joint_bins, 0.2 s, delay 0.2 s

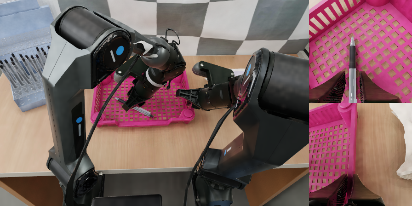R joints -21 78 -18 66 31 -73, 239 -132 43, 50 34 -80, 4 -93 -37, 7. L joints -45 107 -56 30 62 -116, 255 46 26, 14 46 -88, 83 -54 -15, 20. Camera -192 1 581, 62 -3 -78, -2 -100 2

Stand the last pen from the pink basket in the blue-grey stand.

127 128 128 128 128 128 3 128 128 128 128 128 128 49
